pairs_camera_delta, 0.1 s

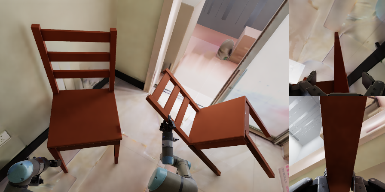R 168 160 1278, 4 -90 43, -65 30 70, 37. L -527 366 968, -14 23 96, -99 -7 -13, 87. Camera 1447, 16 -66 -74

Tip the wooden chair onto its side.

R: position x=-5 y=+2 z=+3 rotation rx=+0.3 ry=+0.7 rz=-0.2 grip=-37 | L: grip=+1
